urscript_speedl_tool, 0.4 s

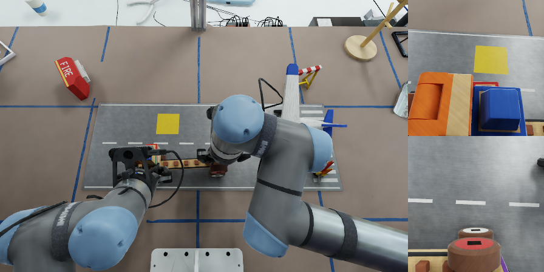R 54 603 143, -1 100 1, 100 1 3, 48. L -144 577 117, -2 86 50, 100 -1 6, 32. Camera 691, 1 94 35, 100 -1 0

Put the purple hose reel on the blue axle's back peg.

speedl(in_tool([0.000, 0.009, 0.000, -0.02, 0.00, 0.00]), a=5) # right
rq_move(231) # right
speedl(in_tool([-0.001, 0.004, -0.001, -0.01, 0.00, 0.00]), a=5) # left
rq_move(254) # left
